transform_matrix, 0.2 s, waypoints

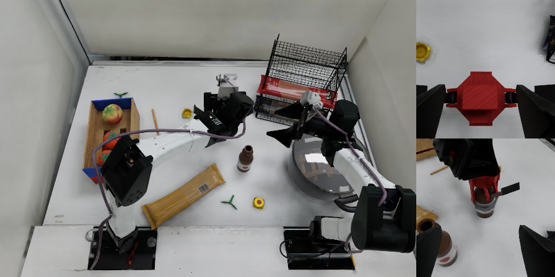R 323 -168 206, 40 91 -9, 92 -40 0, 80. L 396 -11 174, 89 1 -47, 1 -100 1, 75. Camera -155 46 951, 49 -1 -87, 0 -100 1
right matrix: 0.037 0.918 0.395 0.323 0.077 -0.397 0.914 -0.168 0.996 -0.003 -0.086 0.206; gripper: 0.080
left matrix: 0.465 0.012 0.885 0.396 0.014 -1.000 0.006 -0.011 0.885 0.010 -0.466 0.174; gripper: 0.075

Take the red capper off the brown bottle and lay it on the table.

right matrix: 0.036 0.914 0.404 0.322 0.079 -0.406 0.911 -0.169 0.996 -0.001 -0.087 0.207
left matrix: 0.471 0.012 0.882 0.396 0.013 -1.000 0.007 -0.011 0.882 0.008 -0.471 0.174; gripper: 0.000
